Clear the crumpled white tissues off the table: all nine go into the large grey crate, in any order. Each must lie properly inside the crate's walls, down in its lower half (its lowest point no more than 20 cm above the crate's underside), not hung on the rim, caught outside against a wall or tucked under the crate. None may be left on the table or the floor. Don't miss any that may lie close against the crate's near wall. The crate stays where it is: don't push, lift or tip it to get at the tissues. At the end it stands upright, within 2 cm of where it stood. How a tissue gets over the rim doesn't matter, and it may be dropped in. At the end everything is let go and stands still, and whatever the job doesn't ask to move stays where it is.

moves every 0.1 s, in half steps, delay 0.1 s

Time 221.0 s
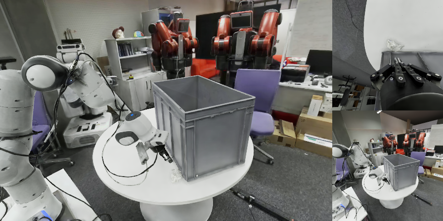C524 R495652423543589513466502594000e394518390

R440340497502494501500
R437334501504494501500
R435334500505494504500
R439336499505492504500
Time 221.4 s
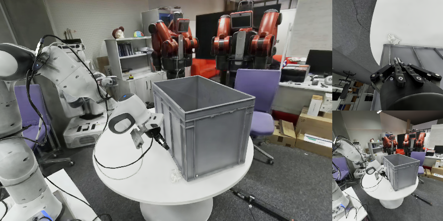C524 R492630423544589512462506592000e377509383

R445332501505490504500
R455330509506490502500
R467330512504490499500
R485332520503490499500
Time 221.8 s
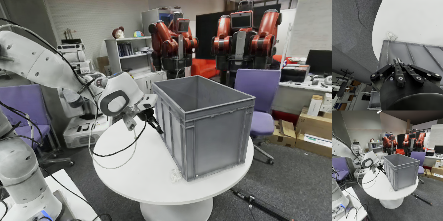C524 R486606423543589515458505590000e364504365

R498334525501490498500
R522344536499488497500
R540352545499486497500
R564370561498486499500
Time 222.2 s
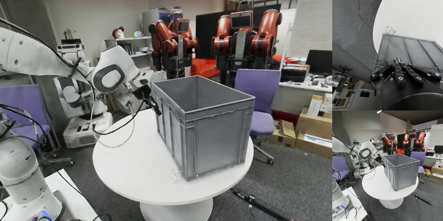C524 R487582426544588517455506589000e358504358

R583386575499486502500
R594420579497486501500
R603450578496488501500
R604470576496490501500
